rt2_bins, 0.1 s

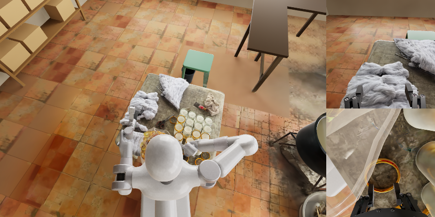R 204 -164 73, 4 5 -100, 75 -66 0, 33. L 567 216 242, 96 -15 -24, -15 -99 2, 71. Camera -113 5 1454, 49 0 -87, -2 -100 -1

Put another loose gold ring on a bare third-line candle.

0 129 128 122 128 125 128 139 128 128 128 128 128 128 0
